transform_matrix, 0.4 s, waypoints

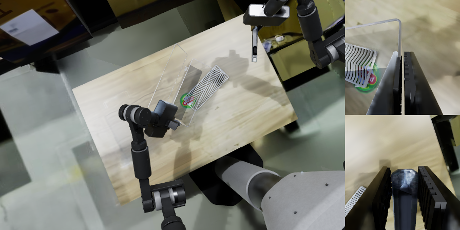R 567 -385 184, 1 0 -100, -67 -74 -1, 21. L 473 113 123, -45 -42 -79, -37 89 -26, 2. Camera 446 165 1169, 6 -6 -100, -64 -77 0
right matrix: 0.740 -0.672 0.011 0.567 -0.672 -0.740 -0.001 -0.385 0.009 -0.006 -1.000 0.184; gripper: 0.021
left matrix: -0.809 -0.375 -0.452 0.473 -0.176 0.889 -0.422 0.113 0.560 -0.262 -0.786 0.123; gripper: 0.002

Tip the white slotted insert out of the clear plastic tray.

right matrix: 0.741 -0.672 0.011 0.567 -0.672 -0.741 -0.001 -0.385 0.009 -0.006 -1.000 0.184; gripper: 0.000
left matrix: -0.721 -0.436 -0.538 0.463 -0.179 0.868 -0.464 0.125 0.669 -0.239 -0.704 0.119; gripper: 0.000
